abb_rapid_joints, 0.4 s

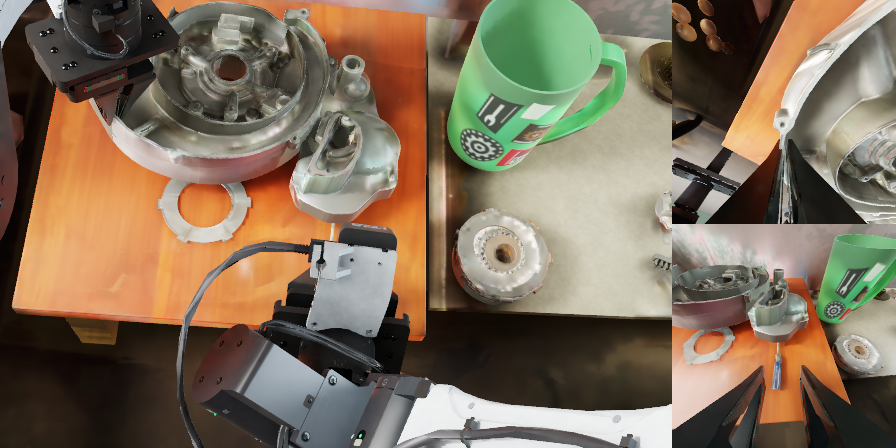R joints 62 77 17 0 54 53, 225 -76 49, 86 -12 -50, -13 -99 1, 38. L joints -14 126 106 -80 -2 -47, 373 120 66, -16 8 -98, 52 -84 -15, 7. Camera -5 3 697, 39 -11 -91, -4 -99 10
T_ROB_R: MoveAbsJ [62.2,77.1,17.1,0.5,54.5,53.2], vmax, fine, tool0;
T_ROB_R: g_MoveTo 37.8;
T_ROB_L: MoveAbsJ [-14.3,126.2,105.6,-79.5,-2.0,-46.5], vmax, fine, tool0;
T_ROB_L: g_MoveTo 6.7;

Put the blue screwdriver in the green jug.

T_ROB_R: MoveAbsJ [60.8,84.5,17.0,5.7,50.2,54.0], vmax, fine, tool0;
T_ROB_R: g_MoveTo 32.9;
T_ROB_L: MoveAbsJ [-15.7,127.3,111.3,-86.1,-2.7,-50.1], vmax, fine, tool0;
T_ROB_L: g_MoveTo 0.0;
